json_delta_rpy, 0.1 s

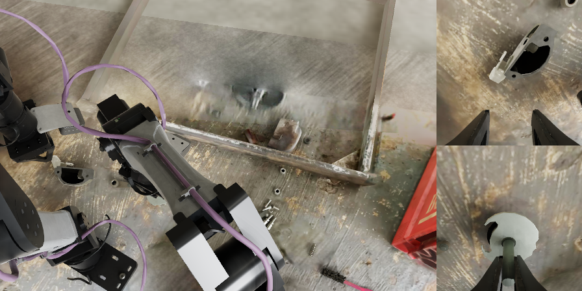R 176 180 56, -2 -2 -100, 1 -100 2, 8. L 116 391 127, -2 -1 -100, -54 -84 2, 32. Camera 23 -50 796, 36 21 -91, 49 -87 0

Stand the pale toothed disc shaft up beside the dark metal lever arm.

{"right": {"position": {"x": 0.3, "y": 0.3, "z": -2.4}, "rotation": {"roll": 0.1, "pitch": 0.0, "yaw": 0.4}, "grip": 0.00}}
